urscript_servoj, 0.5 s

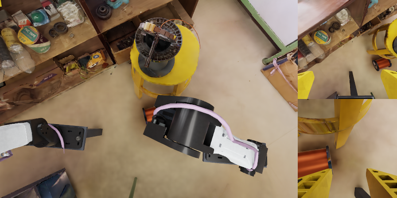R joints 74 145 26 32 36 60, 144 -158 309, 58 -11 -80, 15 -96 24, 48. L joints 13 78 97 -84 6 10, 273 355 785, 43 0 -90, 2 -100 1, 94. Camera 57 -12 1041, 18 2 -98, 9 -100 0
servoj([1.2938, 2.5222, 0.4592, 0.5600, 0.6364, 1.0422]) # right
rq_move(124) # right
servoj([0.2250, 1.3614, 1.6904, -1.4693, 0.1014, 0.1829]) # left
rq_move(0) # left

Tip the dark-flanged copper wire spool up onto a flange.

servoj([1.4530, 2.8722, 0.6251, 0.7108, 0.7344, 1.1819]) # right
rq_move(126) # right
